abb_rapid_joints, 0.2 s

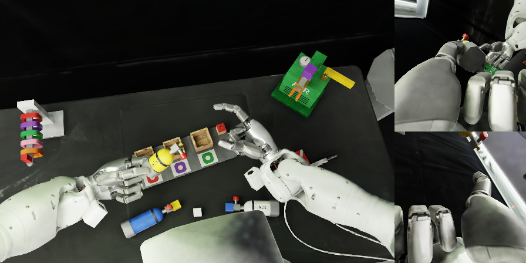R joints 45 -52 18 96 -28 -19 32, 447 -76 206, 18 95 26, -93 8 36, 95, tips -67 -41 200, -68 -153 198, -27 -76 100, -7 -79 93, 14 -82 85. L joints 112 -48 -61 96 19 40 23, 372 92 229, -23 -86 46, 31 -51 -80, 39, tips -48 72 197, -48 122 198, -26 77 98, -6 78 94, 16 80 88. Camera 170 25 1028, 32 -6 -94, -18 -98 0
T_ROB_R: MoveAbsJ [45.2,-51.5,17.5,96.2,-28.4,-18.7,31.6], vmax, fine, tool0;
T_ROB_R: g_MoveTo 95.0;
T_ROB_R: Set_thumb [-66.7,-41.0,200.0];
T_ROB_R: Set_index [-67.9,-153.5,197.9];
T_ROB_R: Set_middle [-27.4,-76.1,99.8];
T_ROB_R: Set_ring [-7.0,-78.7,92.6];
T_ROB_R: Set_little [13.9,-81.9,84.6];
T_ROB_L: MoveAbsJ [111.9,-47.9,-60.8,96.2,19.0,40.3,23.3], vmax, fine, tool0;
T_ROB_L: g_MoveTo 38.7;
T_ROB_L: Set_thumb [-47.8,72.0,196.5];
T_ROB_L: Set_index [-48.0,122.2,197.6];
T_ROB_L: Set_middle [-25.8,77.2,98.5];
T_ROB_L: Set_ring [-5.5,78.3,94.0];
T_ROB_L: Set_little [15.9,80.4,88.2];

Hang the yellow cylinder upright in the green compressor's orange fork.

T_ROB_R: MoveAbsJ [41.9,-47.7,20.4,96.1,-31.6,-17.7,31.6], vmax, fine, tool0;
T_ROB_L: g_MoveTo 0.0;
